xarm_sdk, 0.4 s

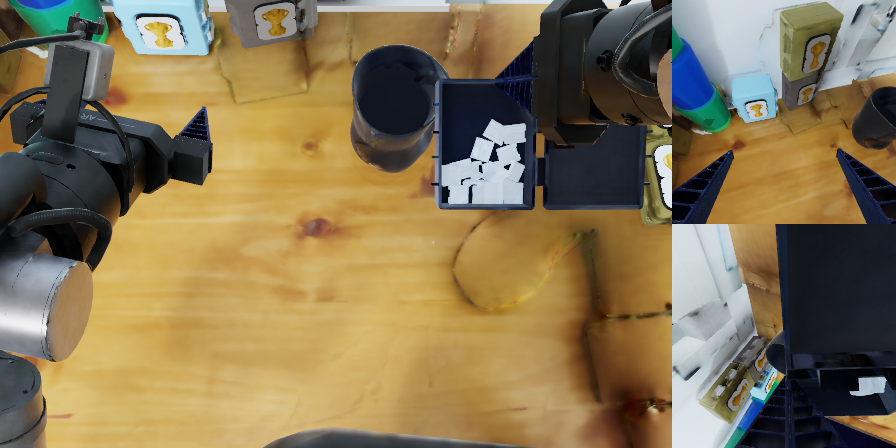R 488 -118 221, 33 34 -88, -92 -8 -38, 3. L 439 209 222, 79 -14 -59, -15 -99 3, 103. Camera 144 13 926, 27 2 -96, 8 -100 0
right.set_servo_cartesian([487.8, -118.3, 221.2, -156.8, 16.9, -78.1])
right.set_gripper_position(24)
left.set_servo_cartesian([439.1, 208.7, 221.5, 177.2, -53.7, -6.6])
left.set_gripper_position(850)

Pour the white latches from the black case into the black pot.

right.set_servo_cartesian([516.9, -86.6, 245.4, -140.6, 14.2, -72.7])
right.set_gripper_position(0)
